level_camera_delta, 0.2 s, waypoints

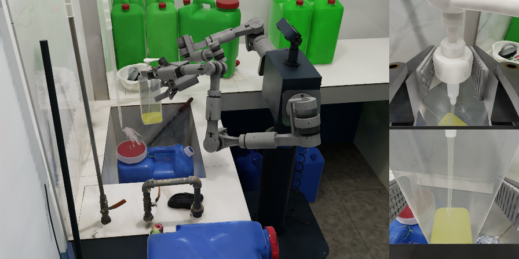R -175 885 1557, -89 38 -25, -27 -1 96, 78. L -194 775 1555, -76 32 56, 59 0 80, 32. Camera 1096, 0 56 83, 100 0 0

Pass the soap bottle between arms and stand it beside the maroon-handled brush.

R500500499499499501494 L499500499500500500468
